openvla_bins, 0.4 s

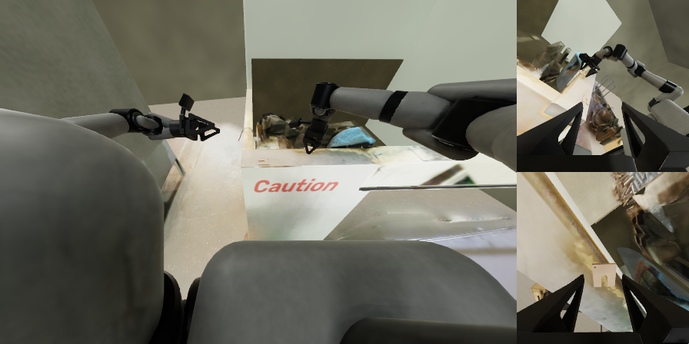R 226 -105 620, 1 68 74, 51 -64 58, 60. L -151 -148 492, 100 -1 2, 2 3 -100, 62. Base. Camera 388, 1 -69 -73

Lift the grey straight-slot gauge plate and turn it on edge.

127 130 129 128 128 128 152 128 128 128 128 128 128 178 128 128 128
